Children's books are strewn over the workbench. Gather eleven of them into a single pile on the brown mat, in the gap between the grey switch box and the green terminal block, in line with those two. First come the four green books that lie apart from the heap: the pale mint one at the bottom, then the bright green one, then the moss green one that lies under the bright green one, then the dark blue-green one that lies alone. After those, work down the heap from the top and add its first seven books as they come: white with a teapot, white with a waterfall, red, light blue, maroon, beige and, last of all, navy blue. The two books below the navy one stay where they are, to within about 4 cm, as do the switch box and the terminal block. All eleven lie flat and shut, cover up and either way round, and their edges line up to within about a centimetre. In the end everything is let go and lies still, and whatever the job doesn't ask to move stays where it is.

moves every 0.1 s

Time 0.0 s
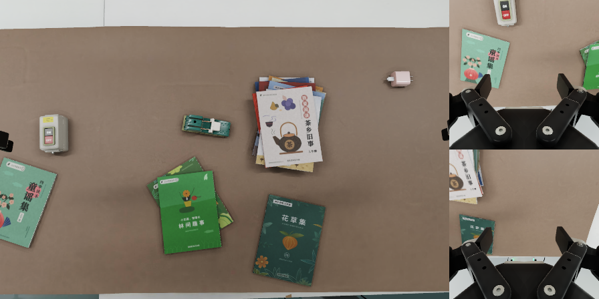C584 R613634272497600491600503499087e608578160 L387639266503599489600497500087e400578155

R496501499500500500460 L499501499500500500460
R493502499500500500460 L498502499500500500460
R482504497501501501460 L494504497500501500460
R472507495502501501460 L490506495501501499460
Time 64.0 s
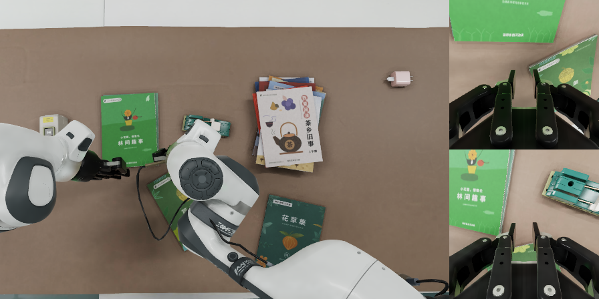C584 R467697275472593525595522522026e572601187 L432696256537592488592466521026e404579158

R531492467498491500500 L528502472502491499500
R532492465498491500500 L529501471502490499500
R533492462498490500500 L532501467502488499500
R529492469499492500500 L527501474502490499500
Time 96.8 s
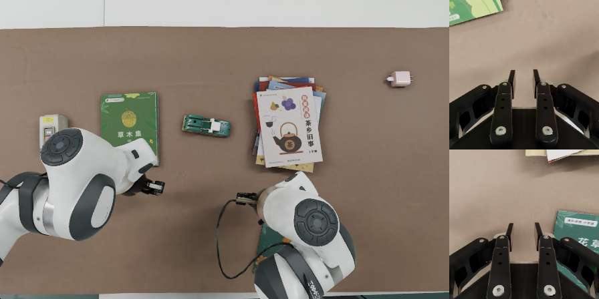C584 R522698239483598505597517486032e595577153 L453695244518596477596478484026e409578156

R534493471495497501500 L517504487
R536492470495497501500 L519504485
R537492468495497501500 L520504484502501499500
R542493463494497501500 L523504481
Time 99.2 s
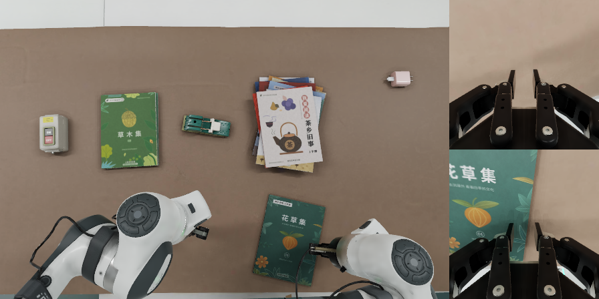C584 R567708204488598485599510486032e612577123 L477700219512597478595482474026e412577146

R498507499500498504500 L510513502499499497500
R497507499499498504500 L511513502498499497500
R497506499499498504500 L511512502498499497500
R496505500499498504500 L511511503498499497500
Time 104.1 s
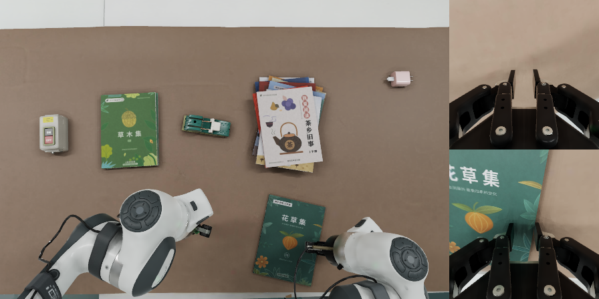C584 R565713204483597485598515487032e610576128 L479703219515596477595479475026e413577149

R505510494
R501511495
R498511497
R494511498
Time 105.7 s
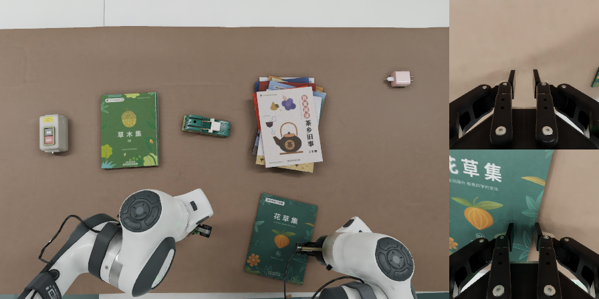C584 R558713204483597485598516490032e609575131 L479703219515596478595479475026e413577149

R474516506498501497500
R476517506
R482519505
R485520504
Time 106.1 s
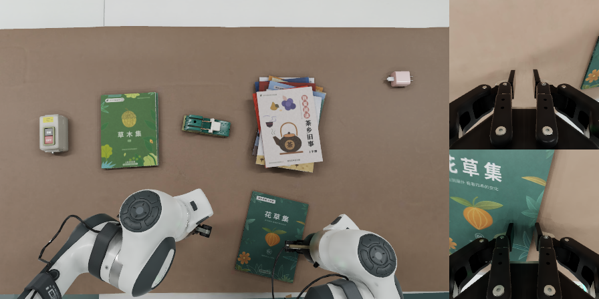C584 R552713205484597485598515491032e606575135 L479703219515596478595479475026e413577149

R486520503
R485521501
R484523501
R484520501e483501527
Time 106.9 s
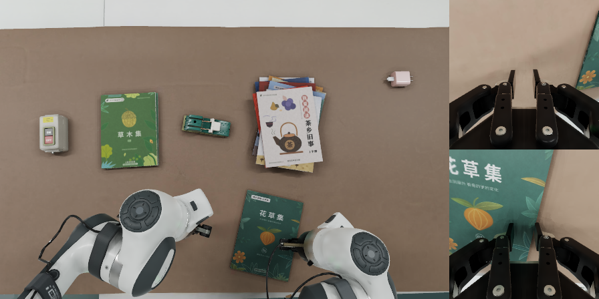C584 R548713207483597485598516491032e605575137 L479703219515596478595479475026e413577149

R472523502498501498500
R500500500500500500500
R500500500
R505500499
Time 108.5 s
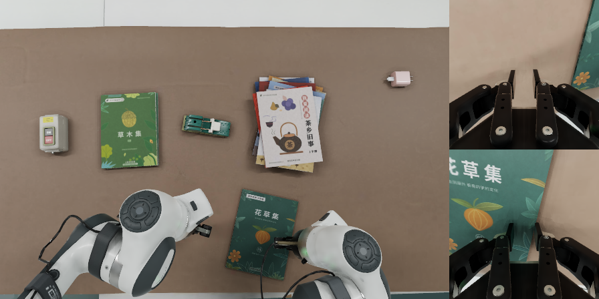C584 R545713208483597485598516492032e603575140 L479703219515596478595479475026e413577149

R481514502498501498500
R481513502498501498500
R480514502498501498500
R481512502
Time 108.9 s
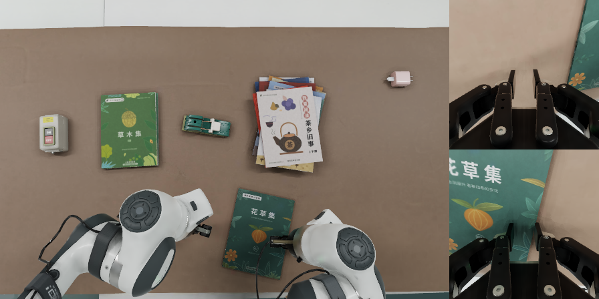C584 R542713208483597485598516492032e602575141 L479703219515596478595479475026e413577149

R478514502e483503524
R475515503
R475517503
R478518503e482504528
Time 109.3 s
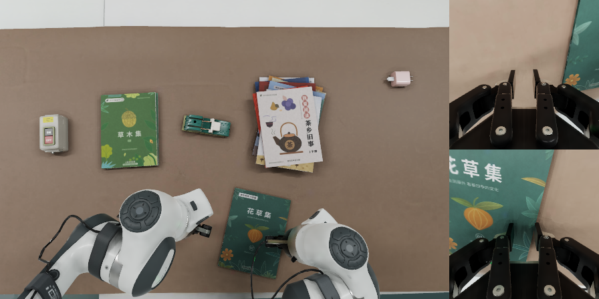C584 R539713208483597485598515492032e601575143 L479703219515596478595479475026e413577149

R475520504
R475521503499500498500
R476519503e481505529
R473520504
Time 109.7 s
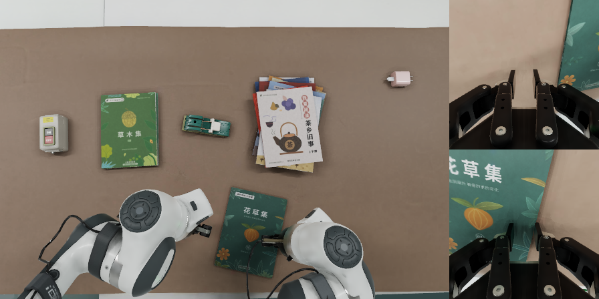C584 R537713209483597485598516492032e600575144 L479703219515596478595479475026e413577149

R471518504e479506531
R468520505
R472520505
R478517505
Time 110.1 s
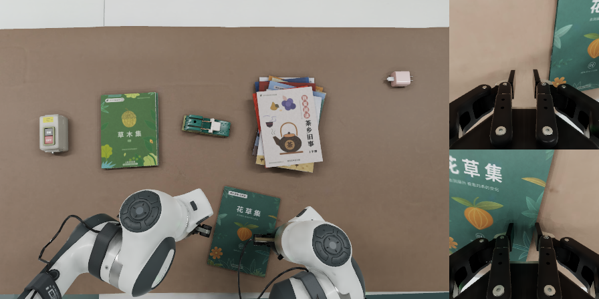C584 R532713210483597485598516492032e598576146 L479703219515596478595479475026e413577149

R500500500500500500500
hold
R502499500
R502499500
R500500500
R498502501
R496504501
R494506502500500499500
R492508502
R490510502
R488512503500500498500
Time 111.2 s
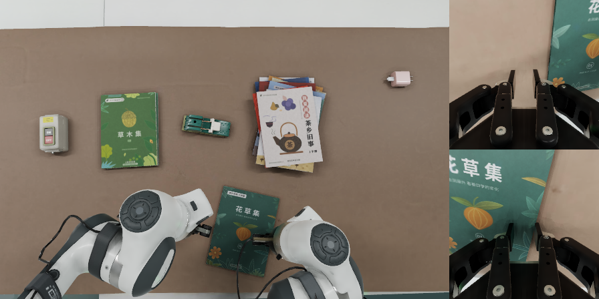C584 R531713210483597484598516493032e598576147 L479703219515596478595479475026e413577149

R486514503
R485516503
R485519503499501497500
R484519503499500497500
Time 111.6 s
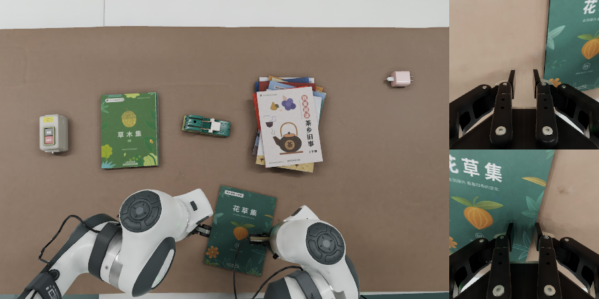C584 R529713210483597484598516493032e597576148 L479703219515596478595479475026e413577149

R484517504499500497500
R486519503499500497500
R486520502499500497500
R486519502500500497500
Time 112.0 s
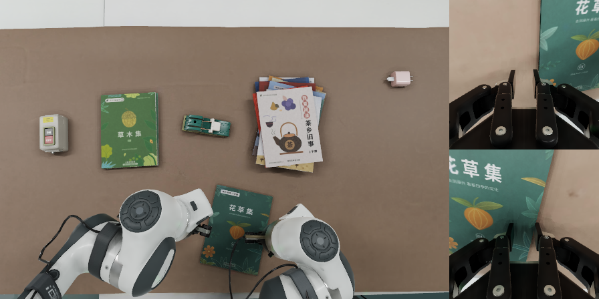C584 R526713211483597484598516493032e596576150 L479703219515596478595479475026e413577149

R487520501500500497500
R487522501500500497500
R485523501499500497500e483507525
R485523501500500497500
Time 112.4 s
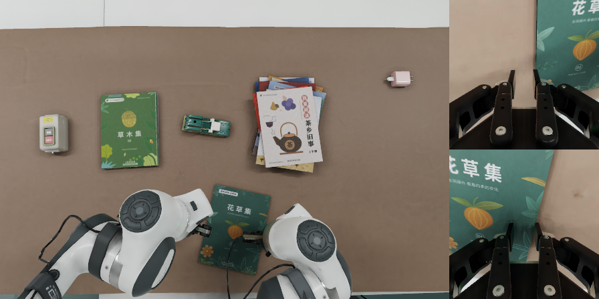C584 R525713211483597484598516493032e595577151 L479703219515596478595479475026e413577149

R487525501499500497500
R490525500499500497500
R493523500499500497500e485507522
R493523500499500497500
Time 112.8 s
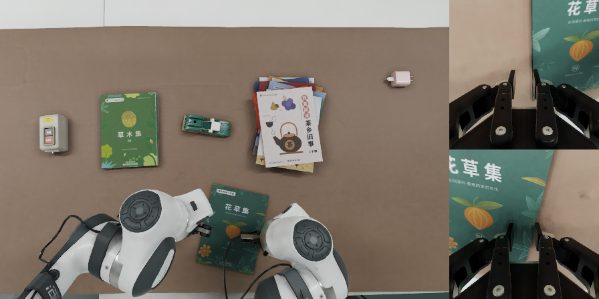C584 R523713211483597484598516493032e595577151 L479703219515596478595479475026e413577149

R494521500499500497500
R500500500500500500500
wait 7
R500498500
R500496500
R500492500
R500488500
R500485500501501500494 L500500501
R501484500501501500494 L501500501
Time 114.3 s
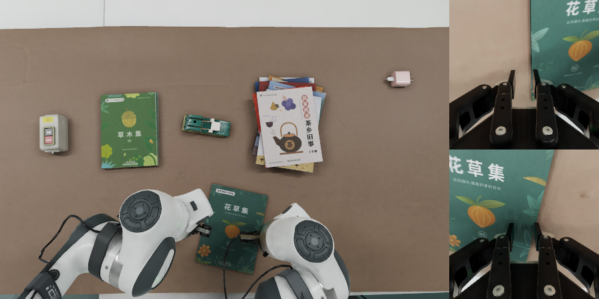C584 R523711212482597485598517493028e595576150 L479703219515596478595479475026e413577149

R503488501505505499495 L503500501500500501500
R505492502508508498500 L505500501
R508497504513512497500 L509501501500501502500
R509501504518514496500 L511502502501502503500
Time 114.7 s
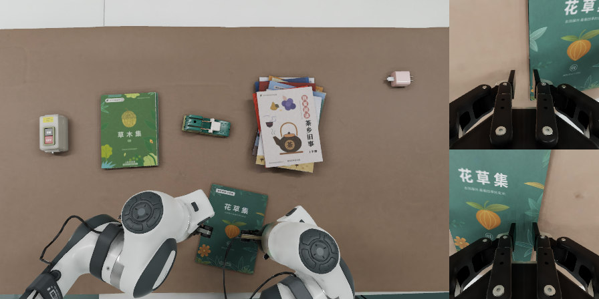C584 R523709214481598493597518487026e597576146 L480703218515596478595479475026e413577149

R511502503521516495500 L513504503501503503500
R512502502522517494500 L515507505501503504500
R513501502521515494500 L514512506500503504500
R512500501519512495500 L514515507500503504500
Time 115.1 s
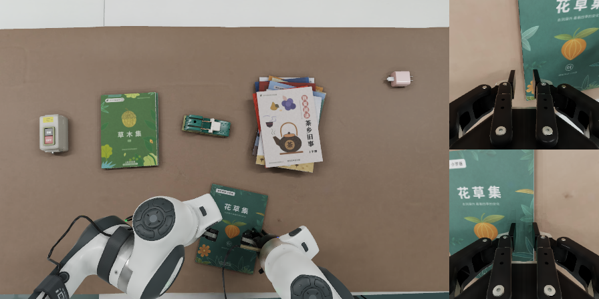C584 R524710215487598516596516475026e598575141 L483703217512597479595482473026e414578149

R510499501514508497500 L512515508499503503500
R508499501511504498500 L510516508499502502500
R506499501509502498500 L509515508
R504500501508501498500 L507514508
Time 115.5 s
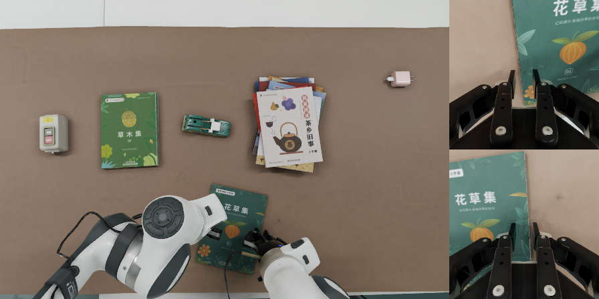C584 R526710215491596525595516473026e597575138 L485706218511597479594483472026e415578152

R503500500506501499500 L506514508
R502501500504501500500 L506514507
R502500500503501500500 L505513507
R501500500503501500500 L505512507
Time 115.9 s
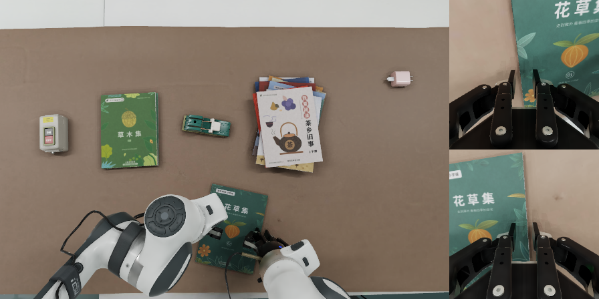C584 R527711215492596527595516472026e596576137 L485708218511597479594483472026e416579153

R501499500503500500500 L505510507
R500499499503500500500 L505508506
R500499499503500500500 L505507506
R500499499503500500500 L505507506
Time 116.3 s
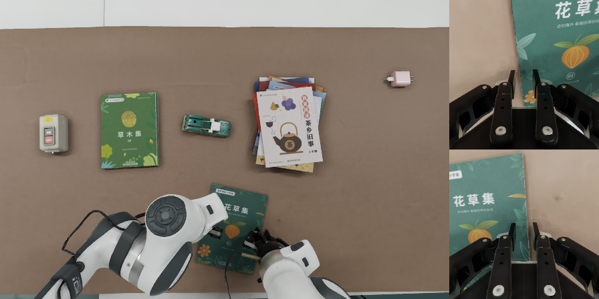C584 R527711215492596528595516472026e596576137 L485709218511597479594483472026e416579154

L504507507
L504506506
L504505505
L502503503
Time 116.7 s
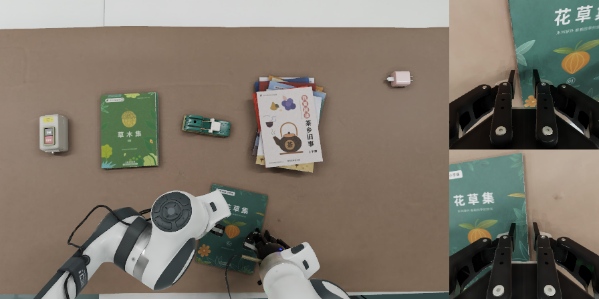C584 R527710215492595529595517472026e596576136 L487710219510597478594484471026e417580156

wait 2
L498497499
L497497499
L497497499
L497498499
L497498499
L497498499
L497498498
L497498498
L497498498
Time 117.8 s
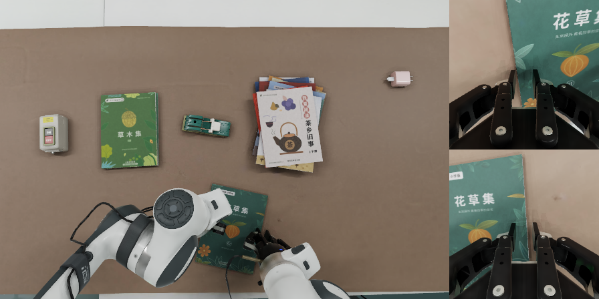C584 R527710215492595530595517472026e596576136 L487711220510597478594484471026e418580157

L497498498
L497499498
L498500497
L499500498
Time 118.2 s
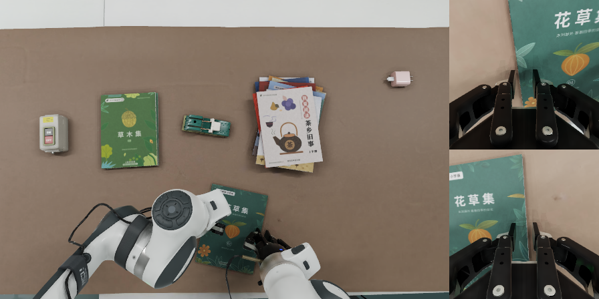C584 R527710215492595530595517472026e596576136 L486710220510597478594484471026e417580157

hold
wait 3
R499503501 L500502500
R498505501 L500504500
R498506501 L500506500
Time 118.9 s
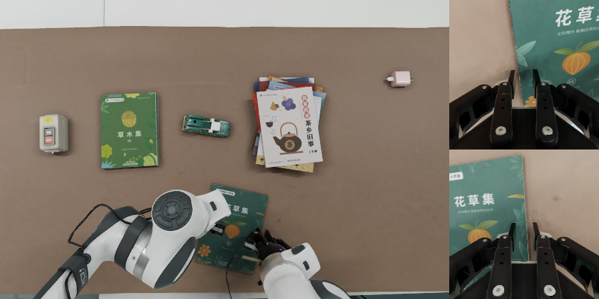C584 R527710215492595530595517473026e596576136 L486710219510597478594484471026e417580156

R498508501 L500507500
R498509501 L501509500
R497511500 L502510501
R497511500 L503511502
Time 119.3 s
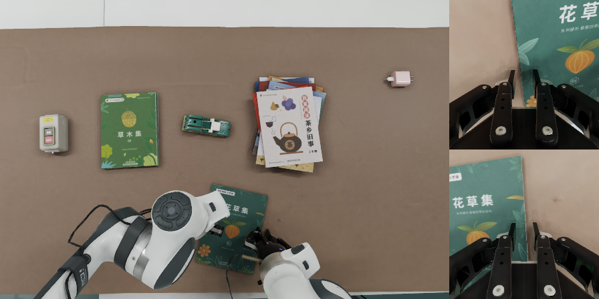C584 R527711216493595531595516473026e595576137 L485711218509597477595484471026e417580156

R497511499 L503512504
R497511500 L504513505
R497511500 L505514505
R497511500 L505515506
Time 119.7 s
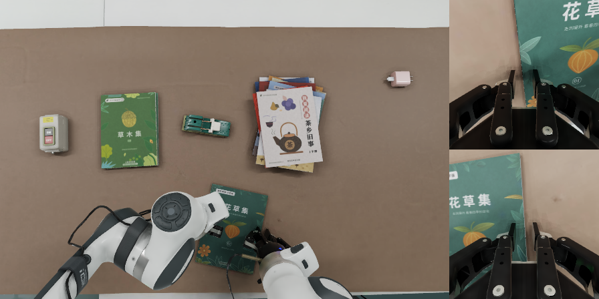C584 R527713216493595531595516473026e595576138 L485712218509597477595485471026e417580157

R496511499 L506516506
R494510500 L508514506
R493510499 L510511505
R491511499497499501500 L512509505
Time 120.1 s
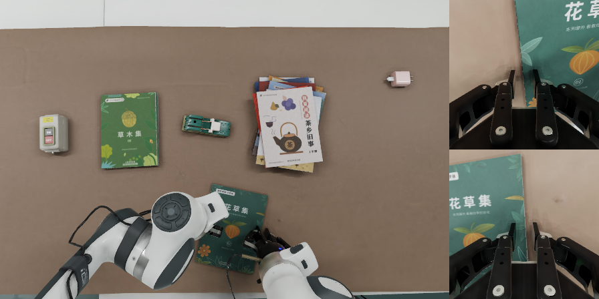C584 R527713216493594533595517473026e594576139 L485713218509597477595485471026e418580157

R490511499497499502500 L514508505
R488512500496499502500 L516508505
R487513499496499502500 L516508506
R487513499496500502500 L517508506
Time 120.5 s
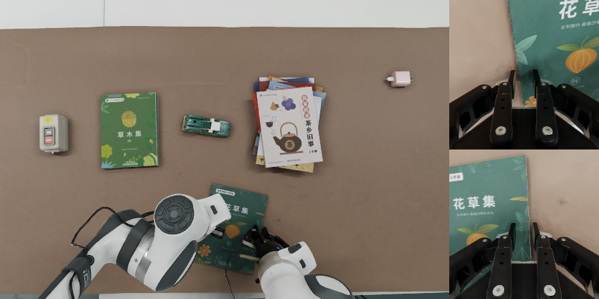C584 R526713217492594534595518474026e593576140 L486713217509597477594485471026e418580157

R487513498496500502500 L517508507501499498500
R488513497495500502500 L517509507
R490513496495500502500 L516510507
R490513496495499502500 L515511507
